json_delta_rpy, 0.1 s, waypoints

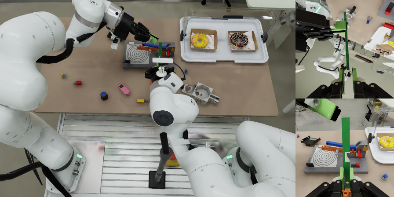R 363 -16 155, 89 1 -45, 1 -100 -1, 13. L 428 11 256, -23 -86 -45, 89 1 -46, 20. Camera -208 25 1051, 42 1 -91, 2 -100 0

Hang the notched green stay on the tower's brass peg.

{"right": {"position": {"x": -0.6, "y": 0.7, "z": 0.9}, "rotation": {"roll": -0.4, "pitch": 0.0, "yaw": 0.1}, "grip": 0.00}, "left": {"position": {"x": -3.1, "y": -9.8, "z": -5.5}, "rotation": {"roll": 0.2, "pitch": 0.4, "yaw": 0.3}}}
